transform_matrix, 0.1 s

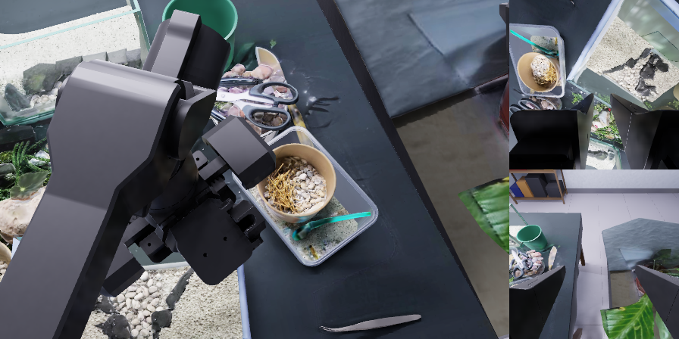R 355 -307 280, 77 0 -64, -1 -100 0, 86. L 295 91 180, 6 -6 -100, -33 94 -8, 20. Camera 90 96 718, 40 -15 -91, -35 -94 0
right matrix: 0.636 -0.007 0.772 0.355 -0.006 -1.000 -0.004 -0.307 0.772 -0.002 -0.636 0.280; gripper: 0.086
left matrix: -0.943 -0.329 0.056 0.295 -0.332 0.941 -0.064 0.091 -0.032 -0.078 -0.996 0.180; gripper: 0.020

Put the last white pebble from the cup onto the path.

right matrix: 0.635 -0.008 0.772 0.355 -0.007 -1.000 -0.004 -0.307 0.772 -0.003 -0.635 0.280
left matrix: -0.916 -0.397 0.061 0.298 -0.401 0.914 -0.068 0.081 -0.029 -0.087 -0.996 0.182; gripper: 0.015
